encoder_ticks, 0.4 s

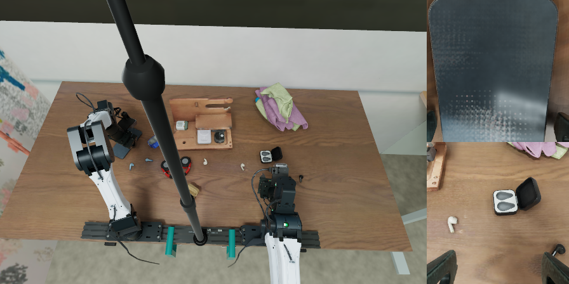R joints 0 9 18 -42 0 0, 194 -255 147, 83 -3 -56, -3 -100 2, 62. L joints 19 122 81 -42 7 43, 396 373 17, 16 -7 -98, -41 -91 -1, 88. Camera -152 -36 1001, 49 0 -87, 3 -100 1
2045,2153,2247,1568,2050,2043,62,2263,3434,2970,1569,2124,2540,88

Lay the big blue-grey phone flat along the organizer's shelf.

2045,2153,2247,1568,2050,2043,63,2263,3434,2971,1568,2124,2540,49
